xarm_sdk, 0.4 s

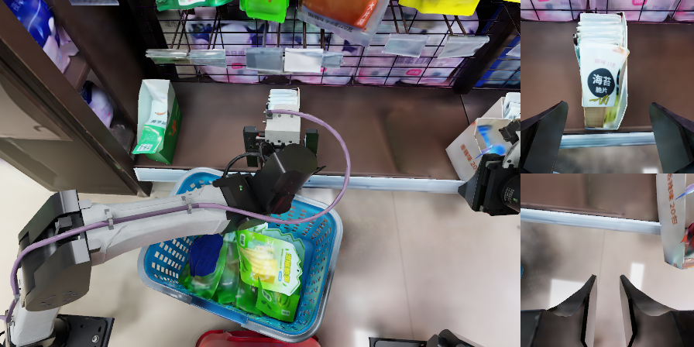R 306 -438 165, 72 12 -68, 13 -99 -3, 24. L 402 -76 156, 97 -6 -24, -4 -100 5, 85. Camera 37 -68 710, 46 6 -89, 7 -100 -3
right.set_servo_cartesian([305.6, -437.9, 165.1, -177.4, -47.0, 5.6])
right.set_gripper_position(231)
left.set_servo_cartesian([402.1, -75.5, 156.0, 167.3, -75.8, 9.7])
left.set_gripper_position(832)

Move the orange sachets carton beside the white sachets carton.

right.set_servo_cartesian([300.8, -477.4, 163.1, -175.2, -48.4, 10.7])
right.set_gripper_position(230)
left.set_servo_cartesian([398.3, -71.8, 130.2, 183.0, -74.6, -4.0])
left.set_gripper_position(834)
